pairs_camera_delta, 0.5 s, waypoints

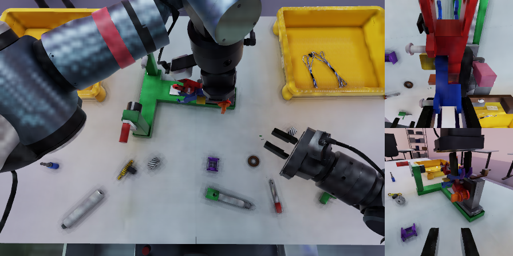R 184 24 491, -80 -49 36, 58 -78 22, 24. L 68 -98 497, 18 30 94, 11 -95 29, 28. Camera 602, 0 -29 -96

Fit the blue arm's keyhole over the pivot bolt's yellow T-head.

R: position x=+0 y=+0 z=+0 grip=+1 | L: position x=+4 y=+1 z=+4 rotation rx=+0.7 ry=-5.2 rz=+1.7 grip=-28
